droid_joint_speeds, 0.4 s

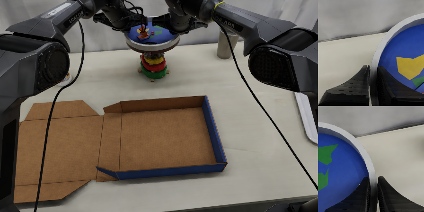R joints 30 135 -129 -31 60 51, 550 -76 189, 63 -11 -77, -19 -98 -1, 9. L joints -20 135 -127 6 49 -12, 584 100 189, 60 -12 -79, -20 -98 -1, 9. Camera -49 37 548, 63 -4 -78, -9 -100 -2

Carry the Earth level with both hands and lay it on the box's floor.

[0.03, -0.47, 0.82, 0.02, -0.33, 0.01, 1.00, -0.17, -0.46, 0.80, 0.28, -0.19, -0.54, 1.00]
